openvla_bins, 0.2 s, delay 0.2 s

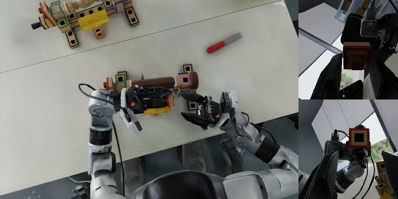R 87 13 614, -86 -31 -41, 2 -83 56, 52. L 46 -3 594, 98 -10 -19, 21 57 79, 31. Camera 834, 0 -17 -99

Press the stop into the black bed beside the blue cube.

128 128 128 128 128 128 158 128 128 128 128 128 128 0
